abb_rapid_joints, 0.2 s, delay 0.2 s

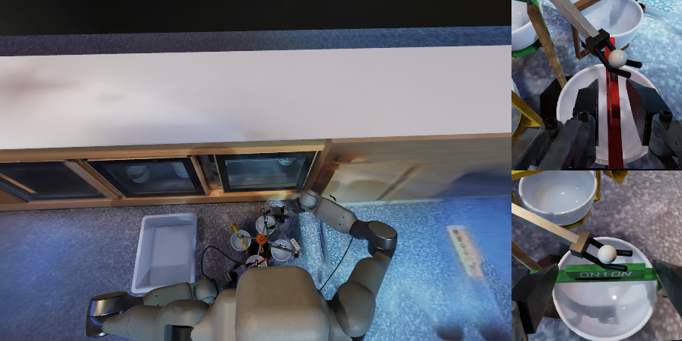R joints -2 49 -63 74 34 0 -51, 448 -41 220, -10 68 -72, 99 13 -1, 78. L joints 49 -24 55 -117 -29 -2 -12, 226 30 219, 41 -72 -56, -87 -49 0, 23. Camera 37 43 1508, 50 -3 -87, -5 -100 1
T_ROB_R: MoveAbsJ [-2.0,49.3,-62.5,74.2,33.9,-0.5,-50.7], vmax, fine, tool0;
T_ROB_R: g_MoveTo 78.4;
T_ROB_L: MoveAbsJ [48.9,-24.1,55.4,-117.5,-29.3,-2.4,-12.4], vmax, fine, tool0;
T_ROB_L: g_MoveTo 22.6;

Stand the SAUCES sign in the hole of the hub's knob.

T_ROB_R: MoveAbsJ [0.1,41.9,-61.5,79.7,35.4,-1.4,-52.0], vmax, fine, tool0;
T_ROB_R: g_MoveTo 79.0;
T_ROB_L: MoveAbsJ [50.1,-13.0,55.9,-125.0,-29.0,-6.1,-12.0], vmax, fine, tool0;
T_ROB_L: g_MoveTo 23.5;
